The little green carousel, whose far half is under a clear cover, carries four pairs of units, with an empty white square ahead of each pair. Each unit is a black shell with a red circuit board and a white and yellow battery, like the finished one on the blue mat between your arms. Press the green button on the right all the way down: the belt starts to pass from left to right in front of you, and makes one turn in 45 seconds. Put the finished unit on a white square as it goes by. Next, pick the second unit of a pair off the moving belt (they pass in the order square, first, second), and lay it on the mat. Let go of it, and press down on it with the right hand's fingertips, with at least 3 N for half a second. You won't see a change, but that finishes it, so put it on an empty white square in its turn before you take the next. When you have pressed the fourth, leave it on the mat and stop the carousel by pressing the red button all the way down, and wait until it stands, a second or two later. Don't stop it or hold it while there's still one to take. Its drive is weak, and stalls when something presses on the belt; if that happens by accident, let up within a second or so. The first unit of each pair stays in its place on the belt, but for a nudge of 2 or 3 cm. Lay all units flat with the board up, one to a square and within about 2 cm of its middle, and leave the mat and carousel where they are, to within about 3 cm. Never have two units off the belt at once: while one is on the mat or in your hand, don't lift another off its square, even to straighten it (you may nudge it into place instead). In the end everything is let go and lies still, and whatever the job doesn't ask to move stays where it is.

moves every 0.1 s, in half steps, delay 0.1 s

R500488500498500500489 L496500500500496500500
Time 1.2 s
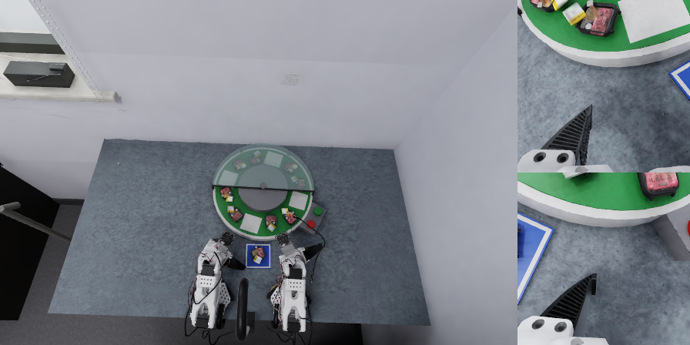C563 R529741304504586551591476534113 L476738309506576565586529458113

R500476496492502500489 L490500500498492500500
R508454508488504499484 L480500501498484500500
R519438517488506497490 L472502501498478500500
R534460537480510495475 L464502500498472500500
R546488550472510497479 L460502500498468500500
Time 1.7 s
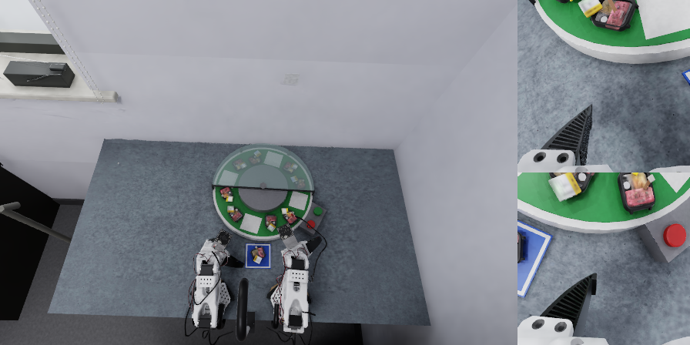C563 R532731307506590543591477535090 L471738310498576565591529470113

R559504561462510500462 L458502498500466500500
R565504573460508504472 L458500496500466500500
R572506581458508508460 L458500492498468500500
R576506587460506510472 L459502490498468500500
R574510583466506510465 L465502490498470500500
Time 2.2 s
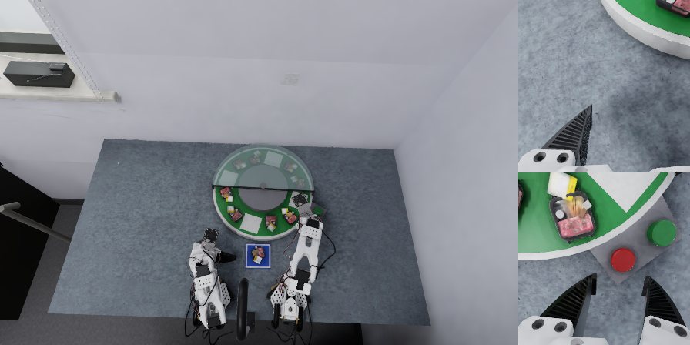C563 R545731323507598518592487536032 L461738308480576561596529496113

R570510579474504509478 L469500489500474500500
R559514559482504507487 L482500493500484500500
R550520550492504502489 L490502494498490500500
R546526542500504500491 L488500497500490500500
R531534525498504500500 L490500496498492500500
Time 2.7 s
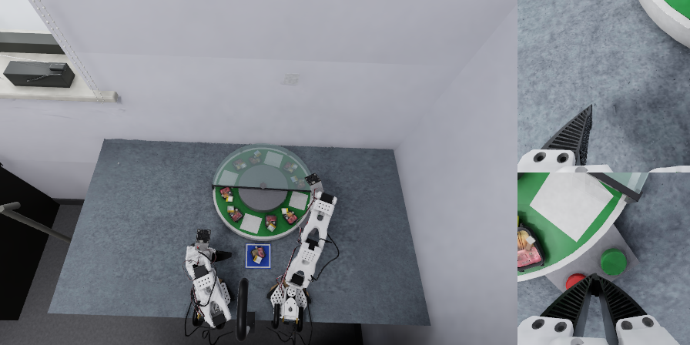C563 R554732336505599512593491536000 L456738307473576559596528508113

R516534505494504502500 L496502496
R504530494490502504500
R504528494492502504500 L496500498
R504528494492504504500 L496500498
R502532490490504504500
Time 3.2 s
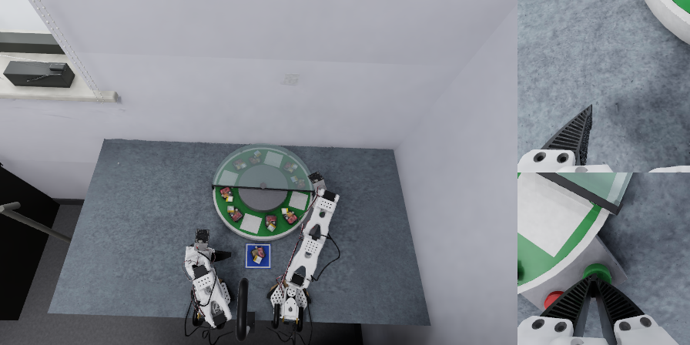C563 R556736338505599511593491536000 L456738306472577558596528509113

R502526490490502504500
R501518488490502504500
R502514490492502504500
R499514488492502504500
R499514488492502504500
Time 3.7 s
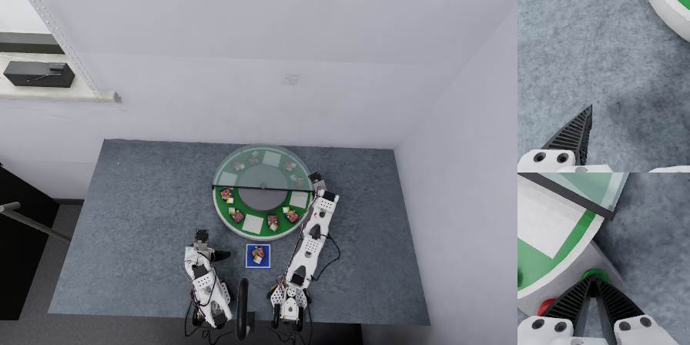C563 R556738339505599513593490536000 L456738306472577557596528509113

R499514486490502504500
R502512490492502504500
R500510492494502502500
R500508492494502502500
R500506494
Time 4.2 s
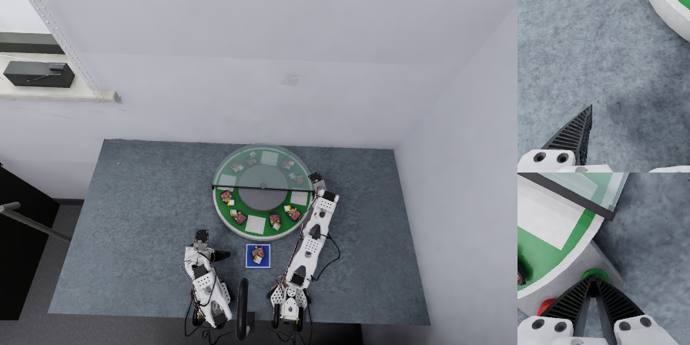C563 R556738339505599513593490536000 L456738306472577557596528509113

R500506494
R500484496500502500500
R500460498506500498500
R488452491504500498514
R476446491504500498507
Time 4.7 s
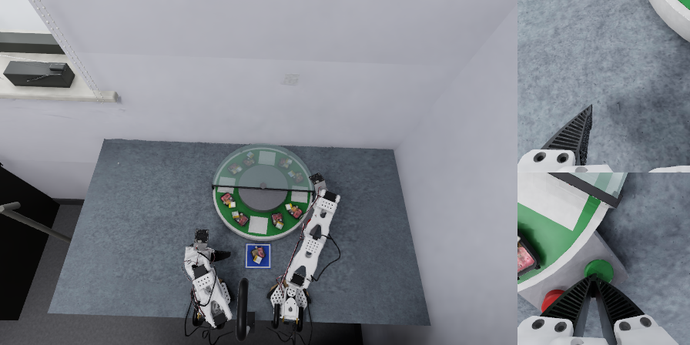C563 R555737335502600505594496535002 L456738306472577557596528509113

R447458478504498498512
R427466471508498496506
R398474455508496498519
R385474447512494495515
R375476442512494497525
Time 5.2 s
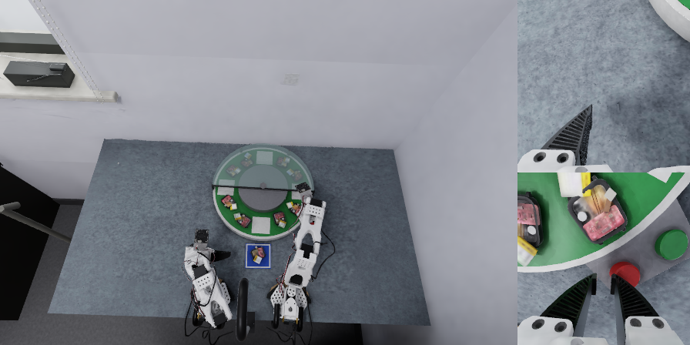C563 R537734321499600495595502533025 L456738306472577557596528509113

R373478440512494497517
R379480445516492499524
R381482447516492501516
R394488455516494503520
R404494462514492505512
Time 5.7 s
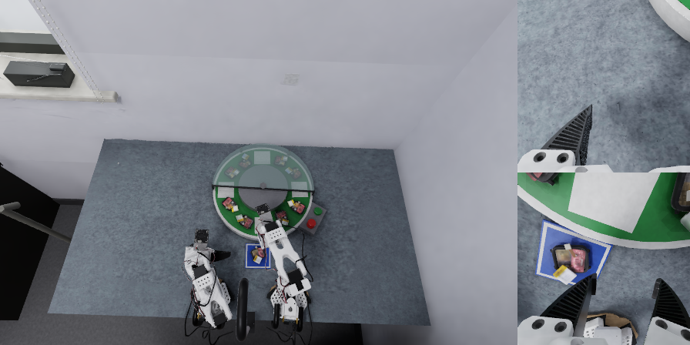C563 R509734303505600494595498532058 L456738306472577557596528509113

R429510475514494507511
R445522486514494509506
R468512495508496508500
R478494505508494510500
R482488509511496512500
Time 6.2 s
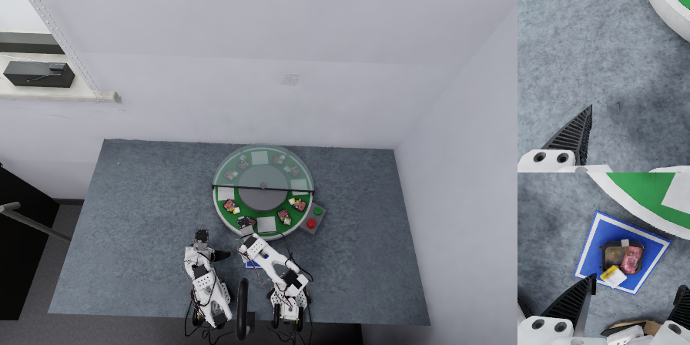C563 R500739298505600496594497534069 L456738306472577557596528509113

R482488509511496512500
R480486511511496512500
R480486511511496512500
R486490507508498508500
R492492504506500506500
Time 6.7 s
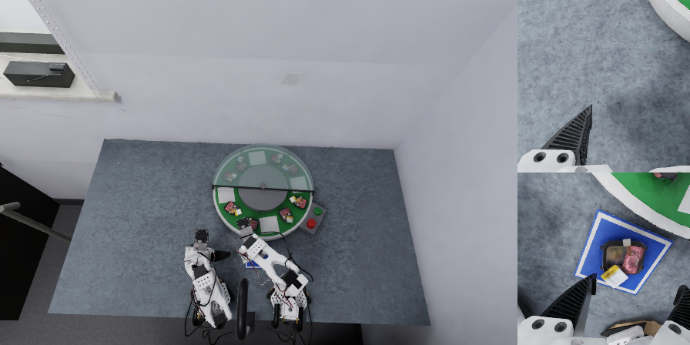C563 R500739298505600497594497535069 L456738306472577557596528509113

R494494504
R496496502
R496498502
hold
hold
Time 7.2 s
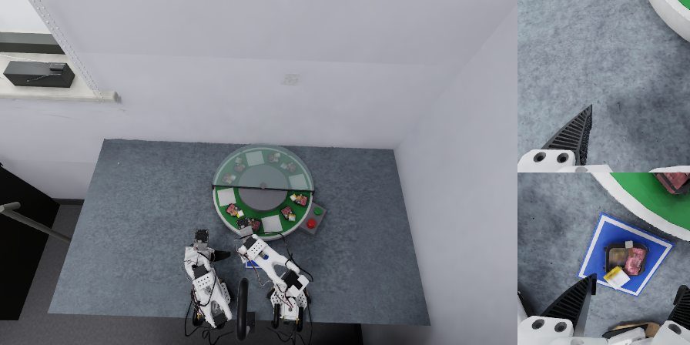C563 R499738298503600498594498535069 L456738306472577557596528509113

hold
hold
hold
hold
R498514502
